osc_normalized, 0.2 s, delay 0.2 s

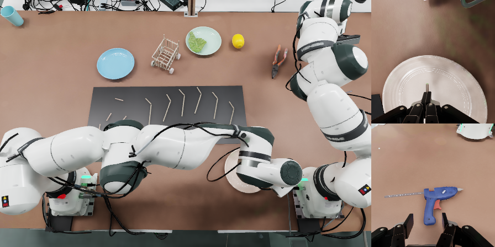R 527 -658 93, -66 -15 -73, -22 98 0, 54. L 51 -265 43, 17 -2 -98, -97 15 -17, 3. Camera -105 33 1017, 36 0 -93, 1 -100 0

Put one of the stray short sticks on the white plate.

[0.000, 0.000, 0.000, 0.000, 0.000, 0.000, -0.22, 0.006, 0.002, -0.043, 0.005, 0.000, -0.004, 1.00]
